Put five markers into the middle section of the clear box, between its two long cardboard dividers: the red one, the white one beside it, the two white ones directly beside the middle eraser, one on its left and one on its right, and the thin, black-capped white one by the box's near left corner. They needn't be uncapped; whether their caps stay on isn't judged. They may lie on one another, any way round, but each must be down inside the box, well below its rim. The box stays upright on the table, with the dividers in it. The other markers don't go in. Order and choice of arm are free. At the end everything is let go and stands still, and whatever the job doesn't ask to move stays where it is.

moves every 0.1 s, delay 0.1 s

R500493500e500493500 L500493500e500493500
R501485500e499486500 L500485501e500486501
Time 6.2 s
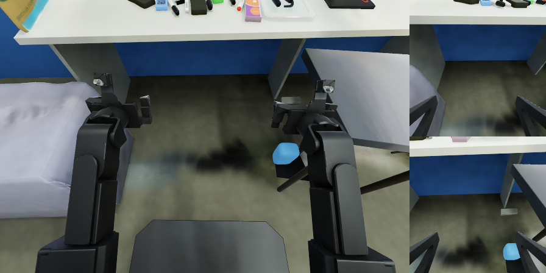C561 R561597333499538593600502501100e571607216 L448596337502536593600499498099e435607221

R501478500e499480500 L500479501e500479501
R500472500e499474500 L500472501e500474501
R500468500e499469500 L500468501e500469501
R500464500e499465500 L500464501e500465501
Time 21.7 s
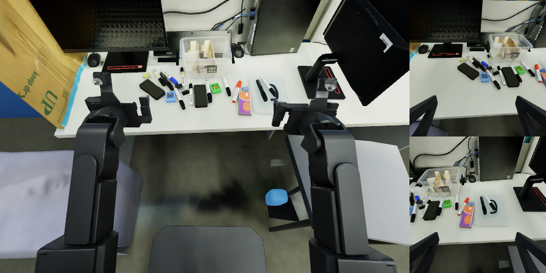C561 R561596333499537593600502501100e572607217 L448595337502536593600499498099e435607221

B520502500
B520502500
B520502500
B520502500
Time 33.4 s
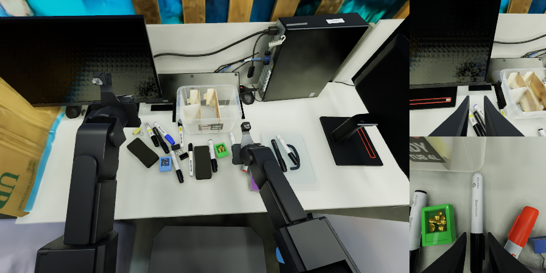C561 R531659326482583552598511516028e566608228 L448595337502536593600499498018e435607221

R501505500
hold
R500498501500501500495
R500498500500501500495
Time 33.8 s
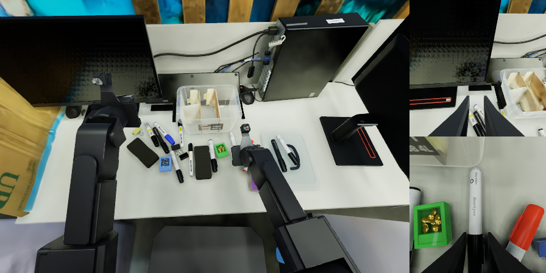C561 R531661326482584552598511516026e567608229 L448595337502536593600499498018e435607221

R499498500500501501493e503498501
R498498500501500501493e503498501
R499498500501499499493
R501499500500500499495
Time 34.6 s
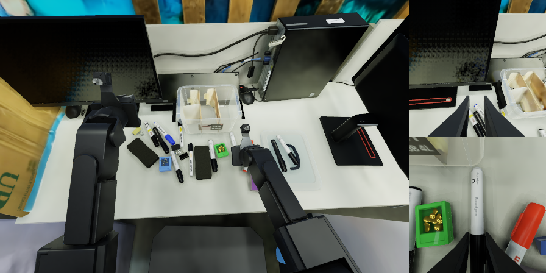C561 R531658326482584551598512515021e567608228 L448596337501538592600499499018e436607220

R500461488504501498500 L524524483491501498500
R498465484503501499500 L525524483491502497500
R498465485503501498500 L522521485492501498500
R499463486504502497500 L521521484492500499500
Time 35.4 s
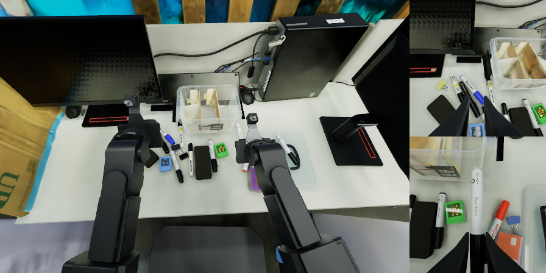C561 R533635318492583555599501512021e567608221 L462612326504557582600495499018e445608213

R481462500503502499500e489500511 L522526482491501499500
R469471511502501502500e483500523 L524529481490501498500
R468481526501501501500 L525527482490501497500e505499494
R466489532499502502500 L523525483490500498500e501499497
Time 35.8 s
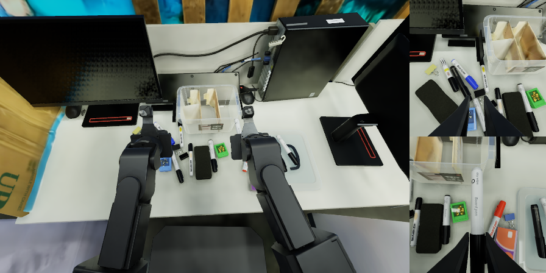C561 R527625322497582557600498508021e563608227 L468622321504566575600493501018e447608211

R472499517497500502500 L518517487493502500500
R477504515497500501500e490495526 L514519487494502500500
R478504522497501500500e491493533 L515524486493501499500
R473500532497500499500 L520530482490501499500e501499497
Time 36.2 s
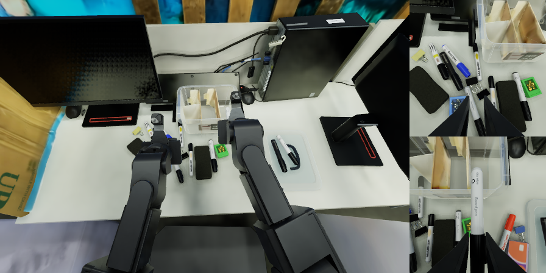C561 R519625331498583555600498506021e556607238 L473629317506572569600492500018e448608211

R481499522 L517521486493500499500e497499501
R478502519497500502500 L516520489495502500500
R481504524497501502500e493487533 L512525488494501500500
R480503531496501501500e494483542 L514531486492501499500
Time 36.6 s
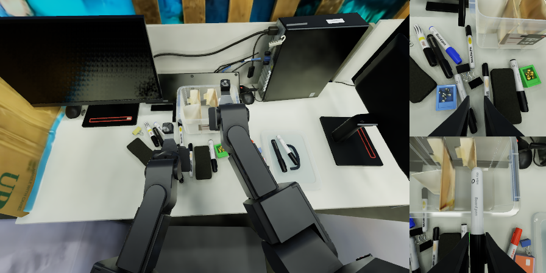C561 R514626340498586552600501503021e553604251 L479637313505577563600492501018e448608211

R485495526 L513523487494501499500e496499501
R490501518 L512519489495501499500e494499503
R487506512497501501500 L510516492497502500500
R486507512496501502500e496488521 L504517495
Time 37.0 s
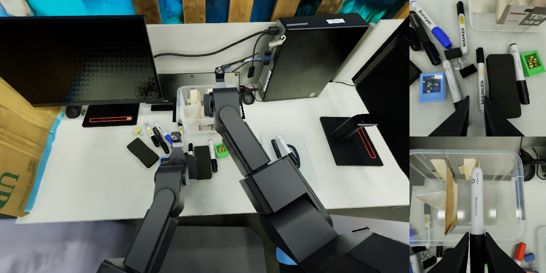C561 R511625349500586551600497504021e553599262 L483645309507581558600491501018e448608211

R486497515e499486524 L505513495497501500500
R492495514 L506511494497501499500e493499505
R499503508 L506508497e491499507
R499506505 L503507497499502501500
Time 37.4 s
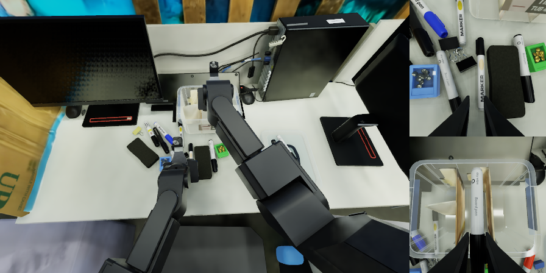C561 R507624355498586552600500504021e552595269 L485650307508583556599489502018e448608211

R496503505e503491513 L500506499
R494499507e503489516 L503504500499501500500
R498498509 L504505500
R502502505 L503502501e494499508
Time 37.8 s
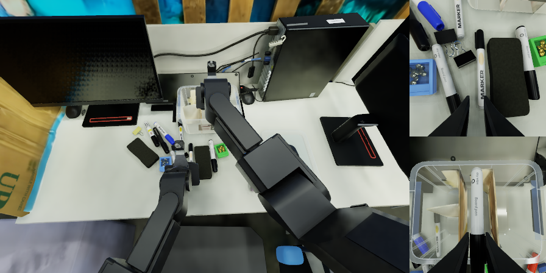C561 R505623358497586552600501504021e552593272 L485653306508584554599490502018e446608212

R501504500 L503499502e494499508
R500503499e502496504 L501497504
Re502496504 L499497504
R502500501 L500497503
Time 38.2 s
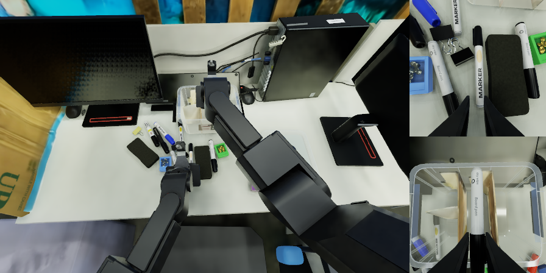C561 R505624358497586551600501505021e552593273 L486653306508584554599489501018e445608212

R502500501 L500497503
L500498502
hold
hold
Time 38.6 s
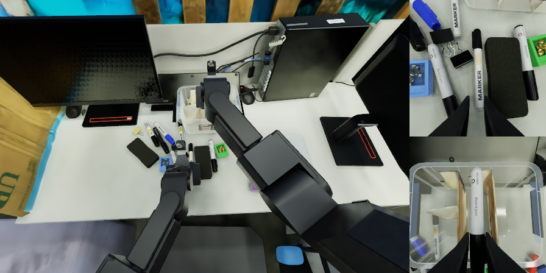C561 R505625358498586550600500504021e553592274 L486653307508583555599490501018e445608213

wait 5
R500503501496500499500 L502501501499499500500
R500507501492500499500 L504502503
R498511503489500499500 L506504503
R495514503487500500500 L506505502
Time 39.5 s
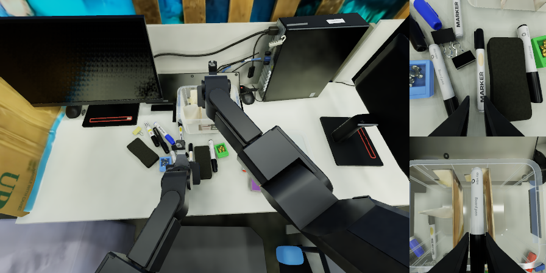C561 R507627359500590544600498504021e553589277 L485654308507584554600491502018e445608214

R494516503486500500500e494480522 L506507499
R490515502486499501500e491478523 L506506499e498499506
R493513503488498498500 L505505499e497499507
R493518500487499499500 L504504501
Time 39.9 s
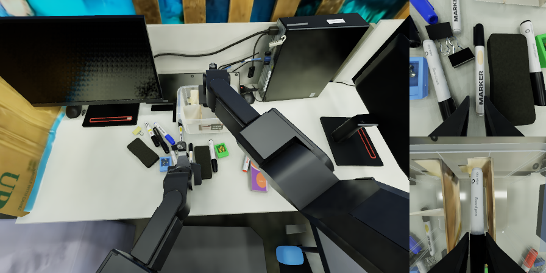C561 R509634362501596527600498503021e551582285 L487657307508584554599490501018e445608215

R489521496486499500500 L498505500
R489521496487500500500 L499506499
R492521497488500500500 L499505500
R492514495492500501500e486480513 L499503500e497499503
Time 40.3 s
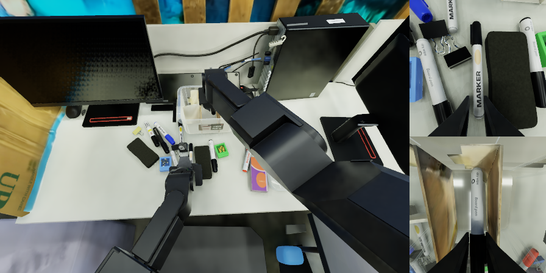C561 R508642362502599512600498505021e546575292 L487659307507584554599490502018e444608216

R493507493496501501500e494488507 Le497499503
R496511495496498498500 L500500501
R495507498496498500500e486482509 Le500499501
R499502497496501499500
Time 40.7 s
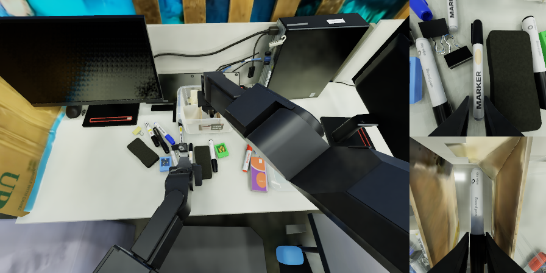C561 R509646361501600504600498503021e543569295 L486660307508584554599490502018e444608217

R490500495
R488500495
R487500495
R487499496
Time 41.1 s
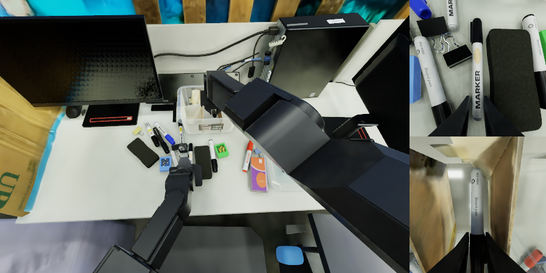C561 R509646361502600504600498503021e542567297 L487660307508584554599490502018e444608217

R488499496
R492500497
R498500498
hold
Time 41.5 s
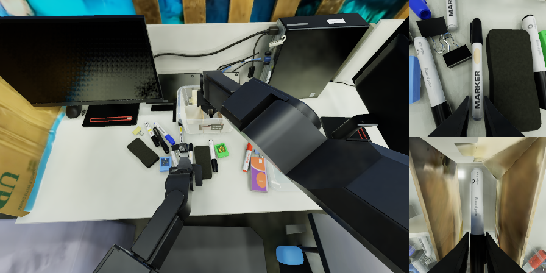C561 R506645361501600505600499505021e541567297 L487660307508584554599490502018e444608217

hold
hold
R502500500
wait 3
R501504498501500500500 L500500500500499501500
R501508496 L500501500
R499512493502500500500 L501502499
R500512493
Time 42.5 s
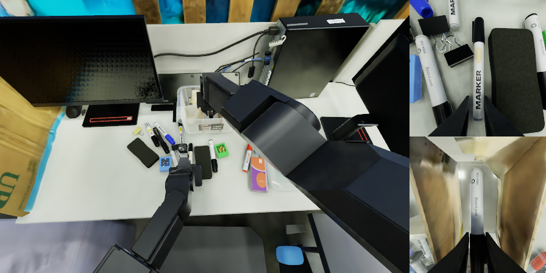C561 R506648360500600506600499504021e541568296 L486661307507584554600490503018e444608217

R499507495
hold
R501499501501500500514 L500500500501500500495
R501499501501500500507 L501500500501500500495
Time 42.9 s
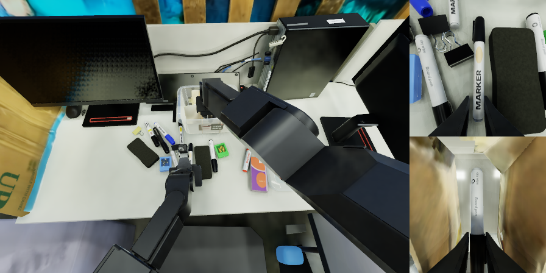C561 R505650358500600506600500505024e541570295 L486661308506584555600491503016e444608217

L500500499500500500494
R502500500 L501500498499500500495
R503500500 L500500499500500500495
R503500500 L501500499500500500495
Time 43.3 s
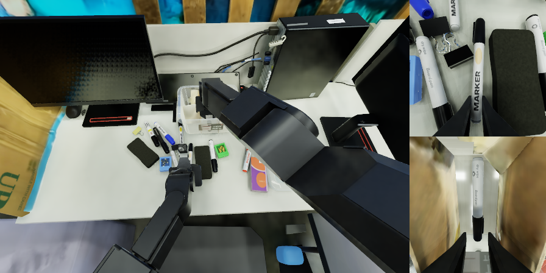C561 R505649359500600507600500505028e541570295 L486661308506584554600491503013e444608217

R502500500 L500500498500500500506
R501490501503500500500 L501490499
R500481501507500501500 L500480500
R497467502515499503500 L501470501502500501500
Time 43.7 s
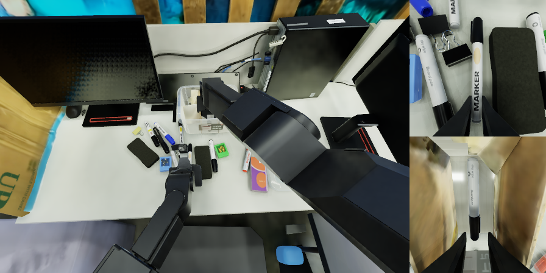C561 R506647359501599511600498503028e545574292 L486659307506585552600491503012e444608218

R495456502519498503500 L501464501503500501500e493498502
R489453498521497504500e532519482 L503464499503500501500e493498501
R488455493522497504500e526516483 L501464500504500503500
R498464482521497503500 L499463500504499502500
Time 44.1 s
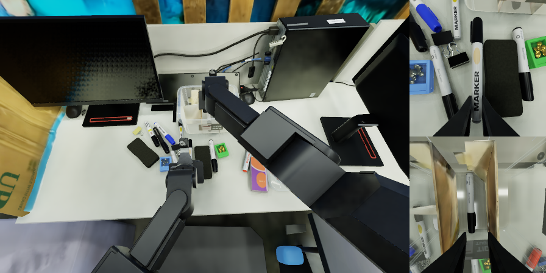C561 R507633358501593536600498502028e557584283 L486648307502584554600495504012e443608218

R507473471519499503500 L501463499504500501500
R517486468512500501500 L502467499504500501500
R519492471506501501500 L501472500503500501500
R522493476505502500500 L502475500502499501500
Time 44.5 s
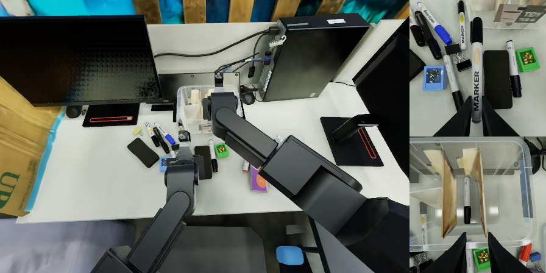C561 R514628347502585553600497500028e568591273 L487638306499583555600498505012e444608218

R513494484503501501500 L501480501
R515498481502501501500 L506480507502500500500
R519497479503502500500 L509477512e504500520
R526499473503502499500 L512470520503500501500e507500528
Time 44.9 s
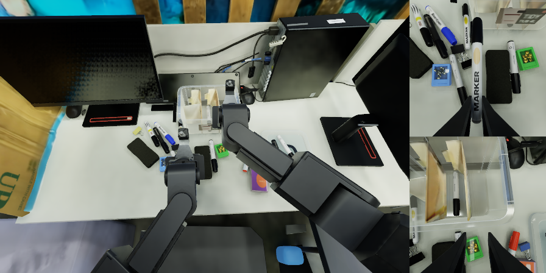C561 R521626339504582557600497497028e576594266 L487633306496584554600500506012e445608221

R518501480 L507475517504500501500
R516498482502501500500 L512485521
R518495481504502501500 L514491527500501499500
R525499473503503500500 L517491537499501500500
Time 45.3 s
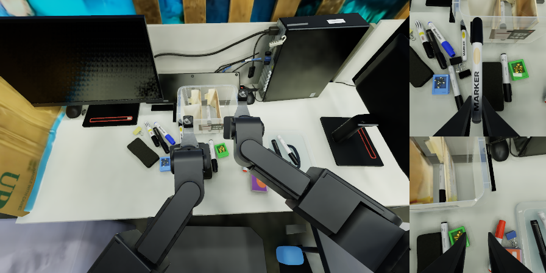C561 R529627331506580559600496495028e583596258 L491627313495583555600501506012e448608229

R519501480 L511492528
R515502483502503500500 L510497525
R517503481503504501500 L510499530498499499500
R523510471501505500500 L513498539e509489544
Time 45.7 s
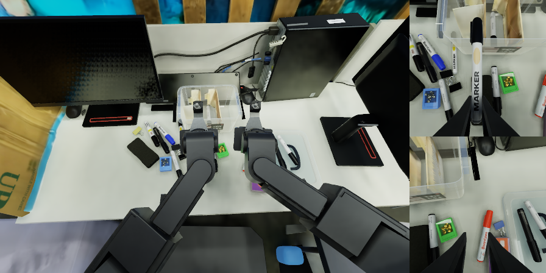C561 R536629322510578562599495490028e589597250 L496627323496585553600502505012e453607241

R518508480500504499500 L507493530e501490536
R508512490499506500500 L505496527500501502500
R501521493498508501500 L508502528497501501500
R498530490496509501500e477513482 L507501536
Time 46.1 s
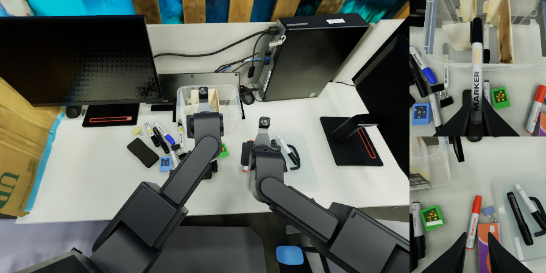C561 R542634316515577561598494483028e590599242 L500628334496586551600502506012e456604252

R495528488495507501500e477512483 L508493529
R493524492495507501500 L504496521e499487526
R495518500497506500500 L502500518498500500500e495487525
R492519501497505501500 L499496523500501503500
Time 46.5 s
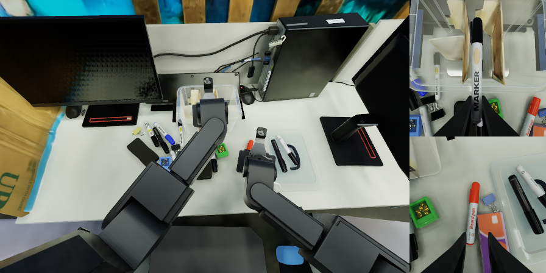C561 R541643312520580556597493476028e584602238 L504627343497587550600500505012e458600262

R492516500497505501500 L498494521
R495515498497505501500 L499498513
R495512499497504501500 L500499510e495490515
R495512498497503501500 L502495511e495489517
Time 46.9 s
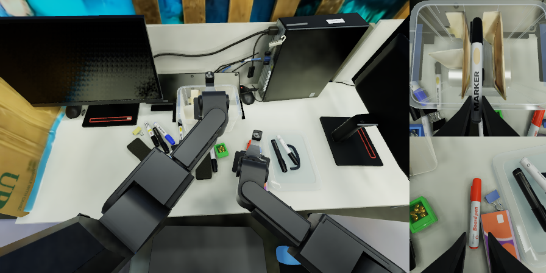C561 R539648312522581554596493473028e580604237 L504628348498588548600499507012e458597268

R495510499498503501500 L500491514502501502500
R495510498497503501500 L496496512
R494510498497503501500 L497499510
R495508499498503501500 L498498507e494491512
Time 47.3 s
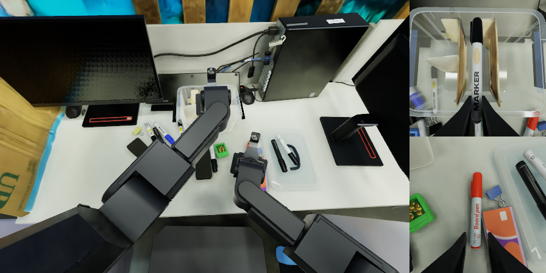C561 R538651312523582553595492471028e578604237 L505627352496587549600501506012e458594272

R496505499498502501500 L498495506e493492510
R496503499498502501500 L496493506502502503500
R497502500 L494496504
R497502500 L493496505
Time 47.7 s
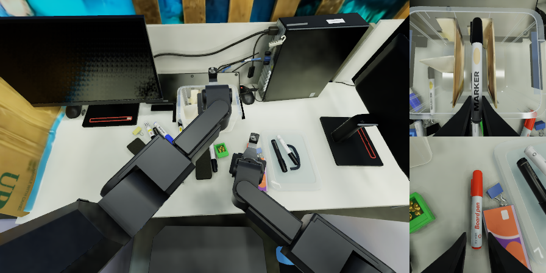C561 R538651312524582552595492470028e577605237 L506627352498588548600500505012e457593274

R496502500 L494496505
R497501501 L496496504
L498498501
hold
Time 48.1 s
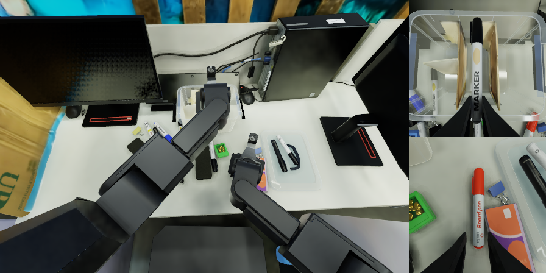C561 R538652312524583551595492469028e576605237 L505626353497587549600500505012e457593274

hold
hold
R500498501
R500498501
R500498501
R500498501
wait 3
R499502499 L501504501497500499500
R499506499500500501500 L501509502493500499500
